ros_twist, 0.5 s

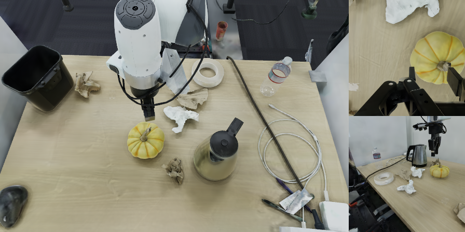R 607 -119 162, 3 -3 -100, 98 21 3, 49. Camera 928 -44 766, -45 1 -89, 0 100 1

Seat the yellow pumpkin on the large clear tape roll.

twist: {linear: {x: 0.041, y: -0.028, z: -0.001}, angular: {x: 0.00, y: 0.00, z: 0.04}}
gripper: {position: 0.049}
